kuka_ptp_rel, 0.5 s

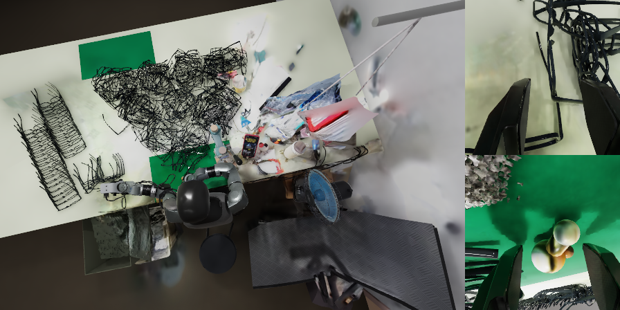R joints -71 -4 75 4 -93 -43 40, 161 152 16, 15 55 -82, -89 44 14, 44. L joints -46 29 75 12 10 47 17, 182 544 87, 13 86 -49, 99 -12 5, 35. Camera 77 -130 1133, 16 -3 -99, -18 -98 0

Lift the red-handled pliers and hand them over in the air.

R: PTP_REL {A1 0.42, A2 -0.86, A3 0.10, A4 -1.14, A5 0.22, A6 0.17, A7 0.13}
R: GRIP(44.4)
L: GRIP(35.4)
